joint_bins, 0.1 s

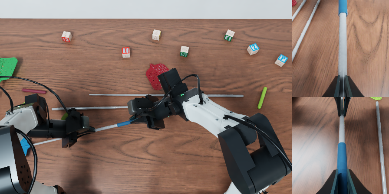R joints 28 103 58 -19 -53 -63, 266 38 113, -14 83 -55, 98 19 4, 12. L joints 15 97 43 -48 55 103, 242 181 80, 13 -80 -59, -99 -17 1, 9. Camera 3 -16 893, 41 2 -91, 1 -100 -2

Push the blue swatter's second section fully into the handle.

126 123 119 138 130 135 19 123 132 137 122 127 130 9
